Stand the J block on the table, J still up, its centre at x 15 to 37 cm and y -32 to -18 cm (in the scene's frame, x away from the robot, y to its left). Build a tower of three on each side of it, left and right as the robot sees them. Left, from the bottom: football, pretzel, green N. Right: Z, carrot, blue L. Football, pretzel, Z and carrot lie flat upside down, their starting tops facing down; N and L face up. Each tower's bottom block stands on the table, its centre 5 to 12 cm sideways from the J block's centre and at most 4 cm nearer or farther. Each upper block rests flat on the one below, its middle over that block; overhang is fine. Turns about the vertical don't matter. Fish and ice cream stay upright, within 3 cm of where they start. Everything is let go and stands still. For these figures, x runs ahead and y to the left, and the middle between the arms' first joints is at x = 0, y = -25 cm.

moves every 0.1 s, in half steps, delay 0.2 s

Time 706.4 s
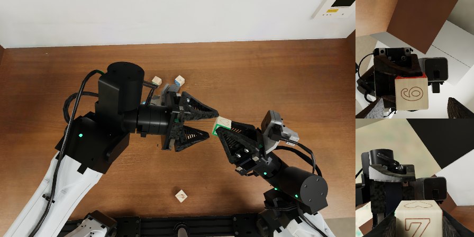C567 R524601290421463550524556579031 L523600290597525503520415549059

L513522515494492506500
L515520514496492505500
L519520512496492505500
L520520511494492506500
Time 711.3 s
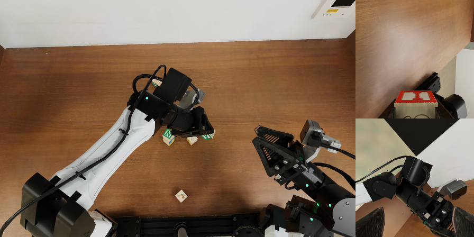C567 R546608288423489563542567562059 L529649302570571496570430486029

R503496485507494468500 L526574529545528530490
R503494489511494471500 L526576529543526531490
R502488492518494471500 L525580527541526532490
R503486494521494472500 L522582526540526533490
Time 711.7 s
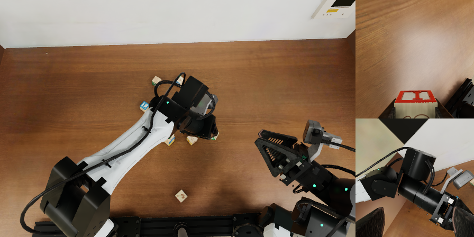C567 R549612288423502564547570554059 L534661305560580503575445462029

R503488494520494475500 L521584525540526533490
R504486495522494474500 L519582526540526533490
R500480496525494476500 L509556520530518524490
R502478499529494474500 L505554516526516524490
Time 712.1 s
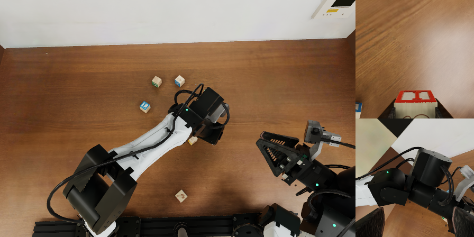C567 R550615288423508563549571550059 L538673307550586510575463445029

R501482497521494481500 L506550518526516522490
R503484498519494485500 L507558512525516523490
R502480499521494484500 L503546505515512519490
R499478498522494485500 L497542502513510518490
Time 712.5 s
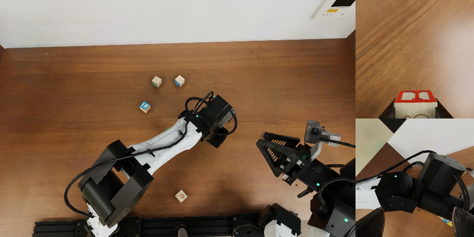C567 R551617288423512563552568551059 L542682310542589520572481434029

R499478498520496486500 L496536505512510514490
R501482497515496489500 L498538504512510514490
R501484497512498493500 L497538499508508514490
R503482501516496491500 L496536498508508514490
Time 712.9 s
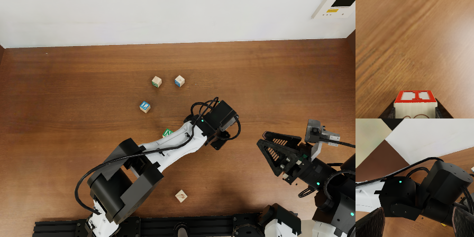C567 R551617288423513563554565553059 L542686311538589524570488430029

R499482498514496492500 L497532499507506512490
R499484498510496494500 L497530499509506511490
R500480500510496494500 L497532499507506512490
R499478498510498494500 L496528498504506511490
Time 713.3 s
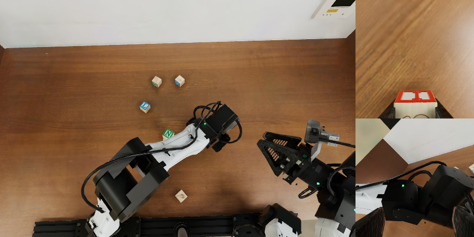C567 R552618289424514563555565553059 L543689311535590526568494427029

R499476498512498493500 L495522499502504508490
R498476497512498493500 L497514499503504505490
R498476497512496493500 L497510499
R498476497510496494500 L495512496
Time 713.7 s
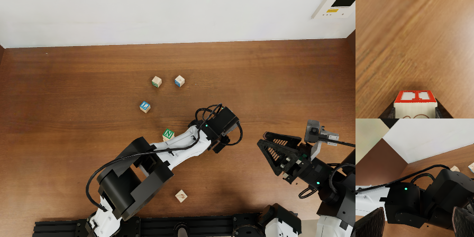C567 R552619289424514563555565553059 L543692311533590528567498426029

R500480500511498496500 L495512496
R497488499510498497500 L498510497
R495492496 L499506498
R494502494495498507500 L499504498
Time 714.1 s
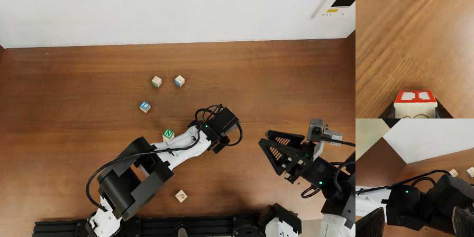C567 R553616289424514564559557558059 L542693311532590528566499425029

R496504498492498507500
R499504498
R501504502
R502500503
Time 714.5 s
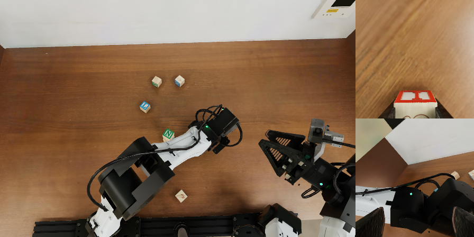C567 R552615288423513563556560556059 L542693311532591528566500425029

R501496502505500497500
hold
hold
hold
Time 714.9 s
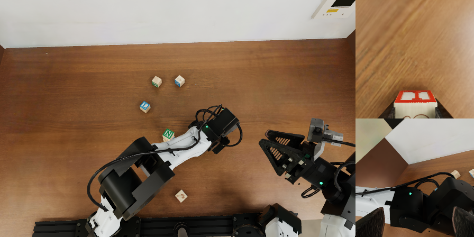C567 R552616289423513563556560557059 L542693311532591528566500425029

hold
hold
hold
hold
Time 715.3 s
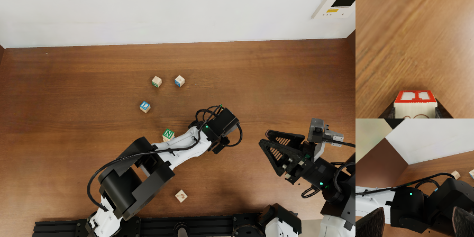C567 R552615288423513563556560557059 L542693311532591528566500425029

hold
L500500500500498500531
L500500500500498500531
L500500500500498500518
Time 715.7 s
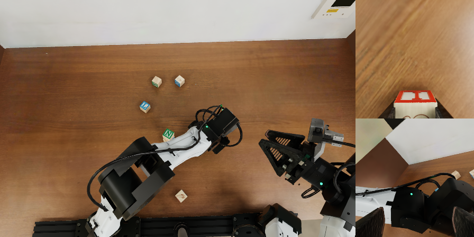C567 R552615288423513563556560557059 L542693311532591528566500425035

hold
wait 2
L500470500
L500440500
L505410504
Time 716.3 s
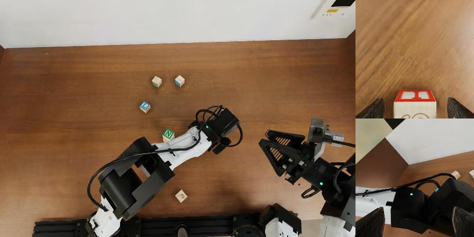C567 R552615288423513563556560557059 L542693310531591528566500425059

L521370520507500489500
L533348529513500483500
L523350517514516480500
L509366499512532481500
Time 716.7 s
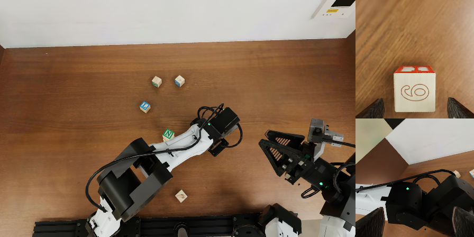C567 R552616288423513563556560557059 L538690307524595522567500425059

L490392478510546485500
L480410465507554484500
R487502501485498497500 L464432454506558487500
R474502503469496495500 L456450444504560491500
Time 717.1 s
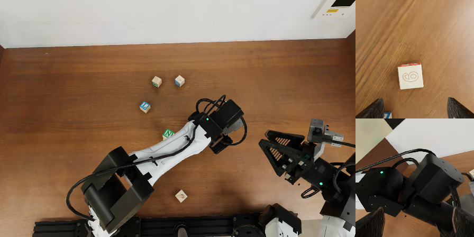C567 R552616288423513563556560557059 L538676305531593522556501417059

R466502506457498493500 L456460440502562492500
R468496512452502489500 L459460441501562490500
R472500516447506489500 L459462441502562487500
R477502520445508488500 L462464441504562486500
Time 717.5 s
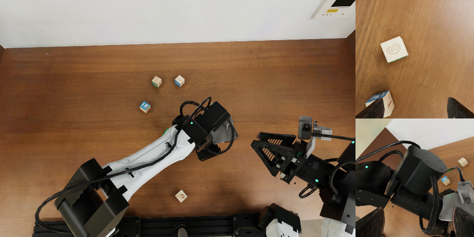C567 R545616287419523554553568551059 L529673295535593510529499404059

R479504519444510486500 L462468439504562486500
R477504520448510486500 L462472439504562486500
R476500518452508484500 L462476439503560485500
R476500518452508484500 L461478440503560485500
